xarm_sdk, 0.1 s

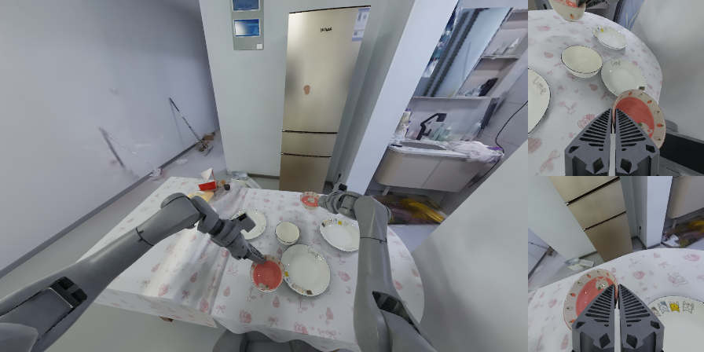R 665 -297 110, 74 -6 -67, -34 -89 -31, 7. L 365 28 88, -3 -62 -79, -88 -36 32, 6. Base. Camera 48 24 696, 84 -1 -55, -1 -100 0
right.set_servo_cartesian([664.5, -297.1, 110.5, -155.5, -42.6, -38.4])
right.set_gripper_position(49)
left.set_servo_cartesian([364.6, 28.2, 88.4, 158.2, -32.0, -56.0])
left.set_gripper_position(45)
base.move(0.0, 0.0, 0.0)

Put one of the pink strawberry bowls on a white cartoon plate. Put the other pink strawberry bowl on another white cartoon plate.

right.set_servo_cartesian([665.1, -299.1, 112.3, -155.7, -42.8, -38.2])
right.set_gripper_position(0)
left.set_servo_cartesian([366.6, 30.6, 88.2, 158.5, -31.9, -56.1])
left.set_gripper_position(0)
base.move(-0.2, -0.1, 0.0)
